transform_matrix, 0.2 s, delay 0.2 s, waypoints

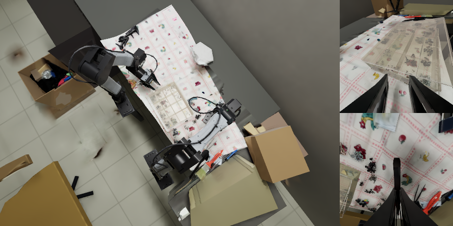R 366 -156 89, -1 1 -100, 50 -87 -1, 8. L 216 173 62, 39 -83 -41, -91 -40 -7, 37. Camera 119 -153 1016, 9 16 -98, 87 -50 0
right matrix: 0.868 0.496 -0.006 0.366 0.496 -0.868 0.006 -0.156 -0.002 -0.008 -1.000 0.089; gripper: 0.008
left matrix: 0.106 -0.915 0.390 0.216 -0.397 -0.399 -0.826 0.173 0.911 -0.067 -0.406 0.062; gripper: 0.037

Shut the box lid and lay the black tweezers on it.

right matrix: 0.871 0.492 -0.016 0.366 0.492 -0.871 0.000 -0.156 -0.014 -0.008 -1.000 0.089; gripper: 0.005
left matrix: 0.516 -0.734 0.442 0.222 -0.348 -0.651 -0.675 0.200 0.783 0.194 -0.591 0.065; gripper: 0.036
